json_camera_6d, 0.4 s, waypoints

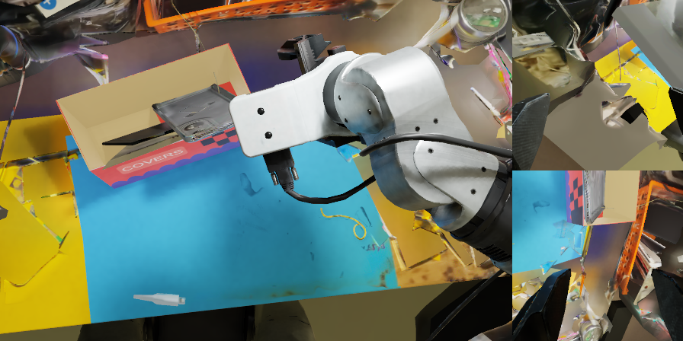R 37 -74 647, -34 -14 93, -29 -92 -25, 60. L -401 69 554, 34 -59 73, 88 47 -4, 82. Camera 846, 9 -17 -98
{"right": {"position": [0.037, -0.074, 0.647], "rotation": [-0.894, 0.357, -0.270, -0.294, -0.923, -0.247], "gripper": 0.060}, "left": {"position": [-0.401, 0.069, 0.554], "rotation": [0.317, -0.664, -0.677, 0.884, 0.465, -0.043], "gripper": 0.082}}

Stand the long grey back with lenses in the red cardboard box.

{"right": {"position": [0.039, -0.074, 0.647], "rotation": [-0.894, 0.359, -0.269, -0.295, -0.922, -0.252], "gripper": 0.060}, "left": {"position": [-0.401, 0.069, 0.554], "rotation": [0.318, -0.664, -0.677, 0.883, 0.467, -0.043], "gripper": 0.082}}
